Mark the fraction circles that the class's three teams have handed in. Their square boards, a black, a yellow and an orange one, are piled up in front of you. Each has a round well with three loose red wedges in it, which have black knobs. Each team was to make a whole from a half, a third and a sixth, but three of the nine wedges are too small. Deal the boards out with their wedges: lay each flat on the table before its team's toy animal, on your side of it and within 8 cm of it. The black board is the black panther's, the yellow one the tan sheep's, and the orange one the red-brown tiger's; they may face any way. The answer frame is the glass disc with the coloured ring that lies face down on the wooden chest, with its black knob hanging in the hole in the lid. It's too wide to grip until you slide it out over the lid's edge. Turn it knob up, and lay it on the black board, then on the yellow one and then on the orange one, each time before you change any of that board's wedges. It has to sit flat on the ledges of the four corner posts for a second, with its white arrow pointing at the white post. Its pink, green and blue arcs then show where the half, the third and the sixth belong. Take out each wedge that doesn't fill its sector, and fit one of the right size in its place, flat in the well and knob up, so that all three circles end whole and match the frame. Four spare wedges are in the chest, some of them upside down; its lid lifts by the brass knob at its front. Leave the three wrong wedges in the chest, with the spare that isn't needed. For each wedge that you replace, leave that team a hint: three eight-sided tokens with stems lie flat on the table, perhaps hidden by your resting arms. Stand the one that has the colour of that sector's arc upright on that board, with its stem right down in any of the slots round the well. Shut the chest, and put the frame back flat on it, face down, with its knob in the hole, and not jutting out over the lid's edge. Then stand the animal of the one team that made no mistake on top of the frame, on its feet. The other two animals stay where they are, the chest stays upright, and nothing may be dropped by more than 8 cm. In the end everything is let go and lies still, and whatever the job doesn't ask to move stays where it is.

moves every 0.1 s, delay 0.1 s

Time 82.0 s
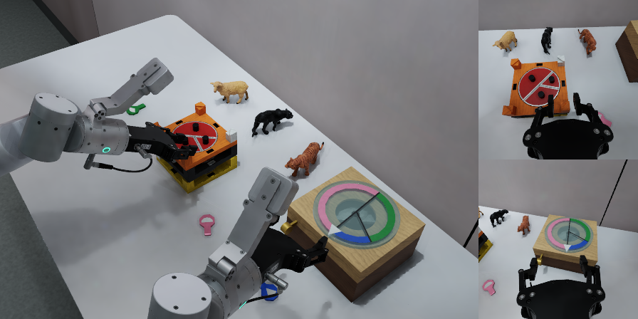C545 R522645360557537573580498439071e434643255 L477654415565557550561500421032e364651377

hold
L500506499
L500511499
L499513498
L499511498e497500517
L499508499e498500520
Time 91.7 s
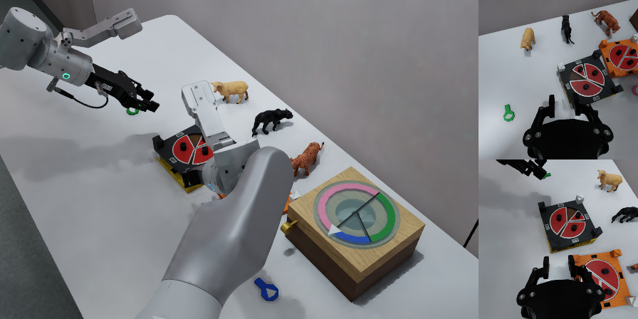C545 R482659405469566568589497545032e474623285 L459651442568567529539500408029e338626432

R495504509498494499500
R496503507498495499500
R495504507498495500500
R495503508498495500500 Le499494505
R497503505498496500500e506488511 Le499493506
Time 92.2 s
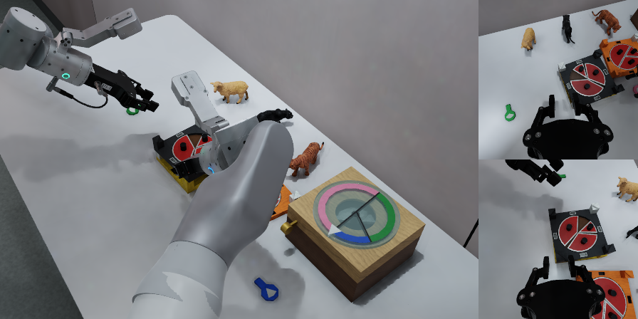C545 R477661410461569561583498555032e475620295 L458651442568567529539500408029e338625434

R497502505498496500500e507487509
R498503504498496499500
R497503504498496499500
R497502504498497500500
R500501502
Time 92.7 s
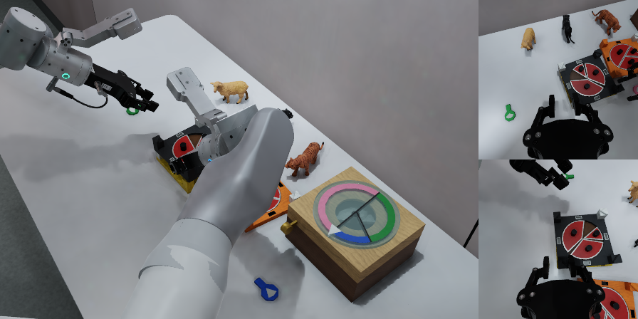C545 R475662413456570556579500561032e477616300 L458651442568567529539501408029e337623435

hold
R501501499
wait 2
R502506500500499499500
R503511501500498499500
R503512502
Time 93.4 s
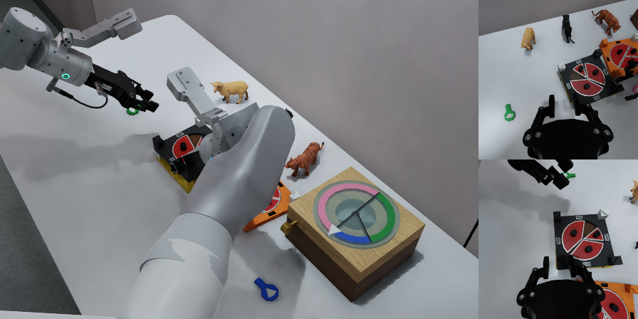C545 R475663413456571555578500562032e477615302 L458651442568567529539501408029e337623435

R502509502500498500500
R502506501e503493504
R501506501e504492502
R503508499
R503509499
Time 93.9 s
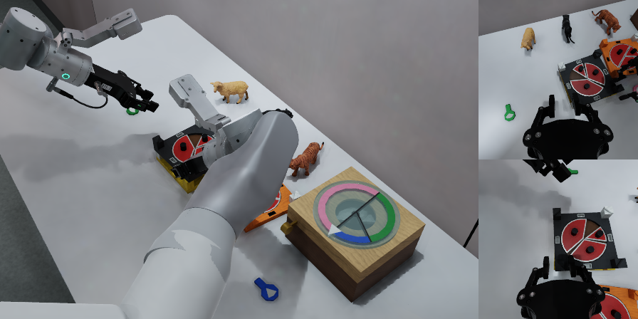C545 R475667414454571554576500565032e477614304 L458651442568567529539501408029e337623435

R502507500
R500505500
R499502500
hold
hold
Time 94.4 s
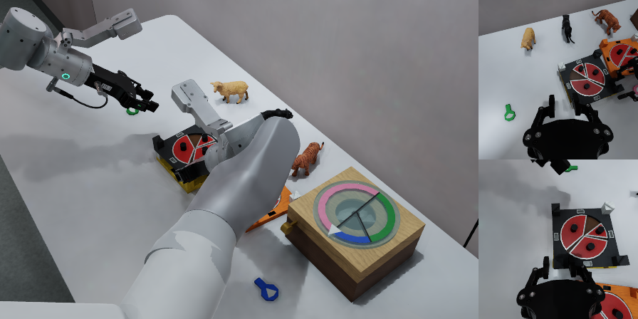C545 R476669414455571554577500564032e477614304 L458651442568567529539501408029e337623435

R500501500500499500467
R500501500500499500467
R500500500500500500479
R500499500500500500485
R500500500500500500484
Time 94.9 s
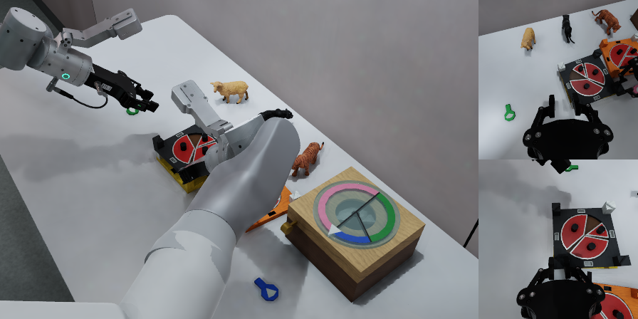C545 R476669414454571554576500565016e477614304 L458651442568567529539501408029e337623435

R500500500500500500484
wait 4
R500497501
R501493501
R501488502
R501484502
R506479491
R512476480501502500490e513487475
